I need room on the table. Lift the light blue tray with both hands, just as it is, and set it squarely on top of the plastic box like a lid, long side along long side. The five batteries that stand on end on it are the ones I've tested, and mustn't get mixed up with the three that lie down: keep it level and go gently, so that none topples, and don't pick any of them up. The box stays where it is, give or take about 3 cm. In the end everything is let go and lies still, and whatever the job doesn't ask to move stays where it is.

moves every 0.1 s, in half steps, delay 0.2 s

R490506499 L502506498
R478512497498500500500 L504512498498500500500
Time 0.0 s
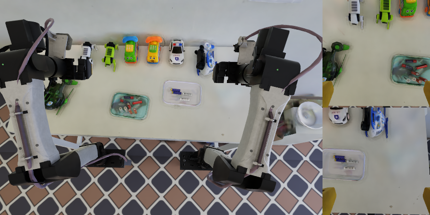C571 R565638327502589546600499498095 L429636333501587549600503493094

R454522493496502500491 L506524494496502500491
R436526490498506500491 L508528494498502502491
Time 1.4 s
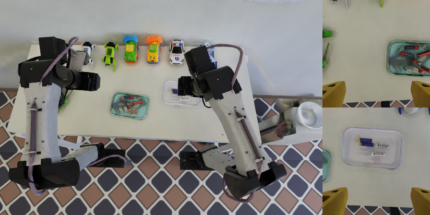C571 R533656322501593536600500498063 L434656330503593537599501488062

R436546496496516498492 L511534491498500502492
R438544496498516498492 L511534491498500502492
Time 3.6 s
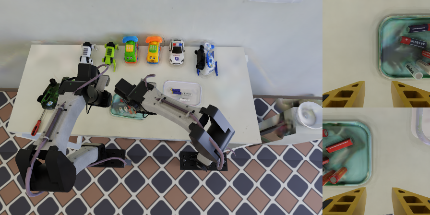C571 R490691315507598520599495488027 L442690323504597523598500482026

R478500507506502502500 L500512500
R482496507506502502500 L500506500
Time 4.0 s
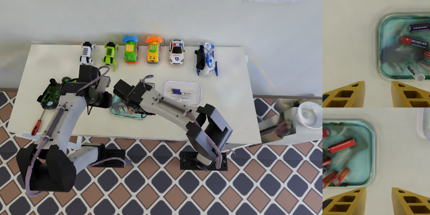C571 R488692314507598520599496488027 L442691323504597523598500482026

R485492509506502502500 L500500504
R485492509506502502500
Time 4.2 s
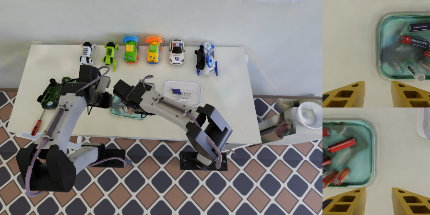C571 R488692314507598520599496488027 L442691323504597523598500482026

R487490509506502502500
R491490510
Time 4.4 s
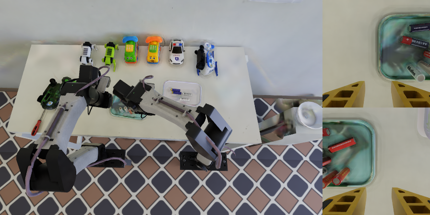C571 R487692314506598520599496488027 L442691323504597523598501482026

R496494508
R500498506
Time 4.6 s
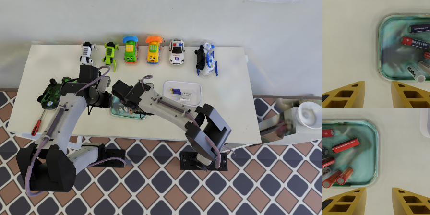C571 R486691315506598521599497487027 L442691323503597524599501483026

hold
hold
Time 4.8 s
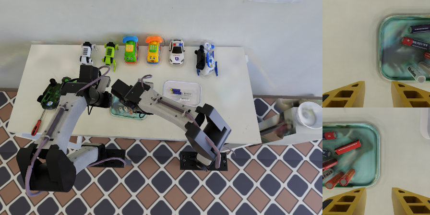C571 R486691316506597522599497487027 L442691323503597524599501483026

hold
hold
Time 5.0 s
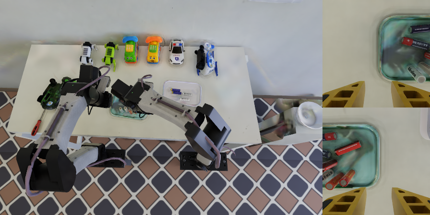C571 R486691316506597523599497487027 L442691323503597524599501483026

R500516506 L502516506
R501532512 L503532512
R509558515 L505556514
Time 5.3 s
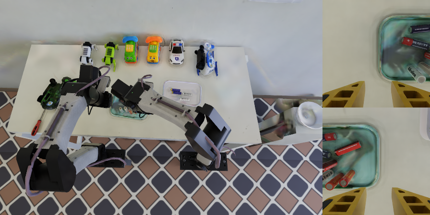C571 R485691316505597523599498487027 L442692324503597525599501483026

R519574513494500494500 L505562512
R532580506493498490500 L503560510
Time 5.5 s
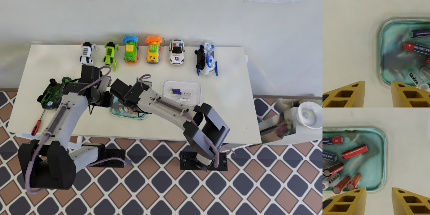C571 R482693318501597526599502487027 L442696326503597525598501483026

R534560502493498490500 L500536504
R532548498492498492500 L500528504
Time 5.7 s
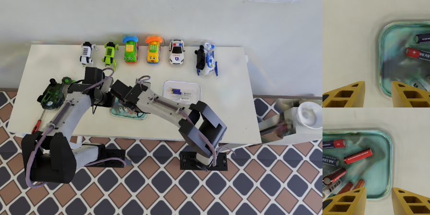C571 R482699320502597526599502486027 L443702327503597525598501483026

R528544502492498494500 L502526506
R530548500492500492500 L502528506
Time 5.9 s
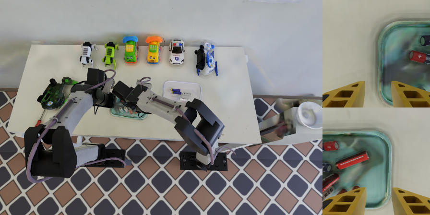C571 R483701320502597526599501487027 L443704328503597524598501483026

R530548496492500492500 L500526502
R528542494492498492500 L500520502
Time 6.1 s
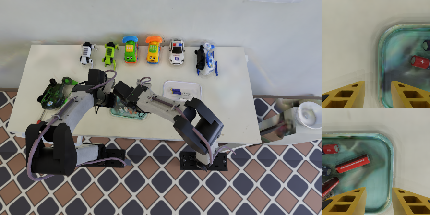C571 R483704322502597526599501487027 L443707328503597524598501483026

R530538496492498494500 L500518502
R530536496492500494500 L500516502
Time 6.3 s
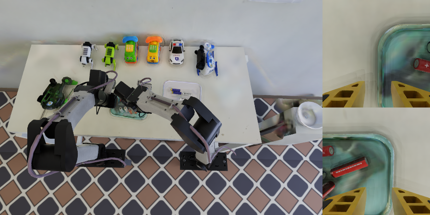C571 R483706322503597526599501487027 L443709329503597524598501483026

R530538494492500492500 L500516502
R529538492492498492500 L500516502
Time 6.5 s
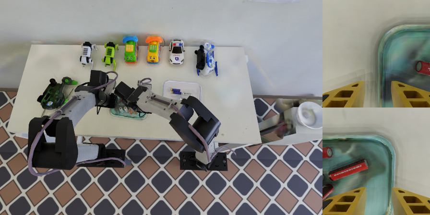C571 R483707322502597526599501487027 L443710329503597524599501483026

R529532492492498494500 L500512500
R529524492492500494500 L500506500
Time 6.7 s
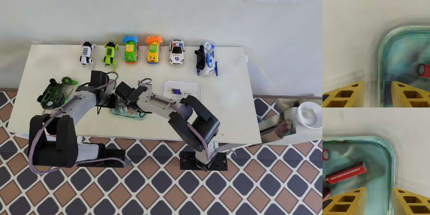C571 R483709323503597526599501487027 L443712329503597524599501483026

R529520492492500494500
R527520490492500494500
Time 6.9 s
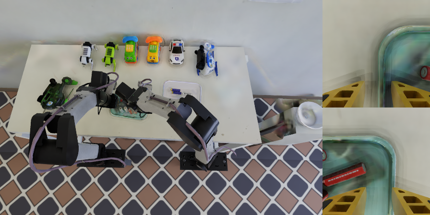C571 R483709323503597526599501487027 L443712329503597524599501483026

R527520490492500494500
R527520490492500494500
R521516491494500496500
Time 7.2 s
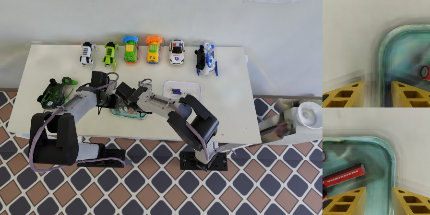C571 R484710323503597525599500487027 L443712329503597523599501483026

R512510493
R504504494
